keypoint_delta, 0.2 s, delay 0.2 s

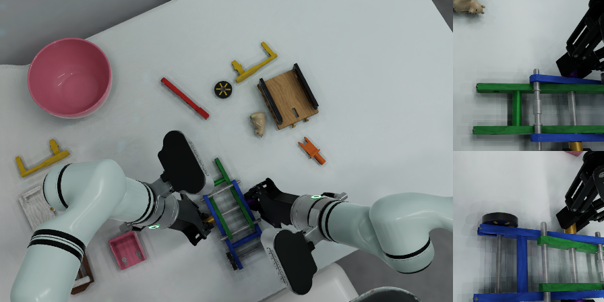R 48 921 135, -51 82 26, -39 -49 78, 16. L -38 923 97, 41 91 -3, 44 -23 -87, 11. Camera 949, 0 97 23, 100 0 0

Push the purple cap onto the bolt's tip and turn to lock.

R505501496489490515502505490 L501501501497500502507496482
